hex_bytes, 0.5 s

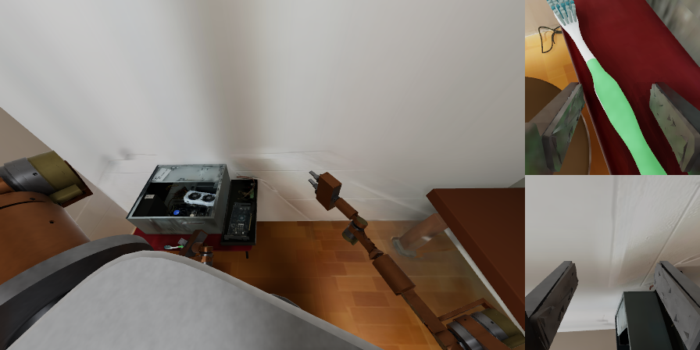R 209 642 552, -46 10 88, 8 99 -7, 44. L -435 902 332, -66 69 30, 40 -2 92, 37. Base. Head 23 49. Camera 919, -3 75 67, 100 4 0

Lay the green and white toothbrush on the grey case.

80080080080080080079E8058237FD7F67FB800B078008007F2800800
